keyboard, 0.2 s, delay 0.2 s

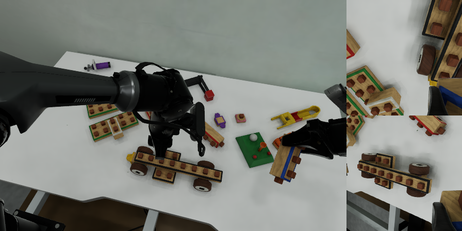R 262 418 219, -59 77 26, 78 62 -8, 31. L -37 482 266, -18 98 13, -4 13 -99, 31. Camera 643, 0 82 57, 100 0 0

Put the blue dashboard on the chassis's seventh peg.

R> x31 L> a6 f2 w1 k1 q8 l1 x31
